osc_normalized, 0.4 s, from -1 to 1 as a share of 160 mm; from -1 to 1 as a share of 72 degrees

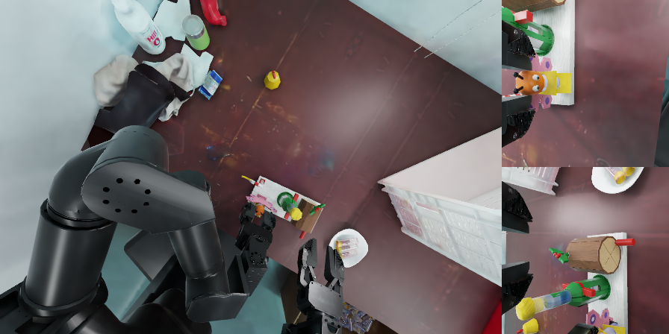R 397 -78 219, 57 26 -78, -42 91 0, 35. L 315 74 107, 29 14 -95, -43 90 0, 30. Camera 406 224 778, -4 -4 -100, 77 -63 0

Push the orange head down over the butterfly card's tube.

[0.000, 0.000, 0.000, 0.000, 0.000, 0.000, 0.14, 0.008, -0.008, -0.006, -0.009, -0.007, -0.004, 0.53]
